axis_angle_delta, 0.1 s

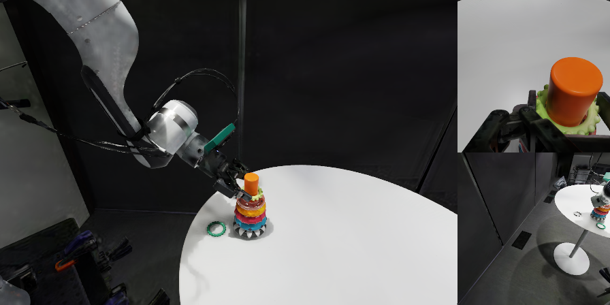R 586 -164 144, 36 -79 -50, -91 -42 1, 66. Camera 186 -484 542, 61 63 -47, 72 -70 -1

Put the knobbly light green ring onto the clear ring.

position: 0.3 0.1 -0.7; rotation: 0.62 -0.78 0.00 0.6; gripper: 5.6
